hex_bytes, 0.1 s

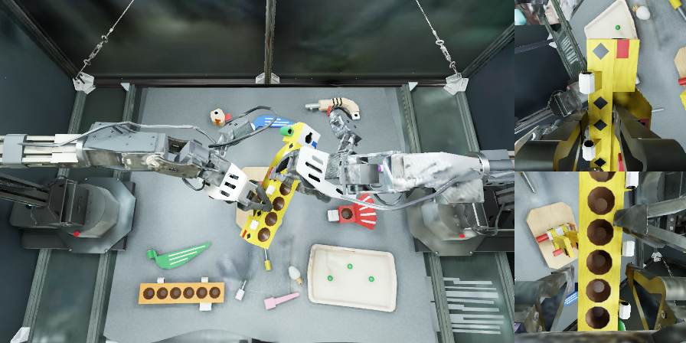R 53 553 165, -60 77 19, -75 -63 19, 59. L 8 555 119, 74 63 -21, -52 75 42, 22. Camera 828, 0 95 32, 100 0 0

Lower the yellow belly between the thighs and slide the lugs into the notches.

8047FD8028027FC80812A800800800800800800FFF
